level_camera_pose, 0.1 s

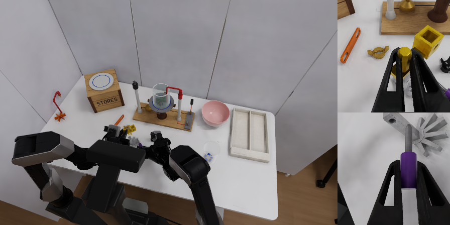R -133 900 456, -72 41 56, 67 63 39, 13. L -198 815 493, 23 30 92, 97 1 -25, 12. Camera 965, 0 81 59, 100 0 0
R467725364428541556567563539013 L450704373523530592597501475012

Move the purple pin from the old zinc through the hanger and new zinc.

R462726363425542551565563543000 L444712371518531593598502481000
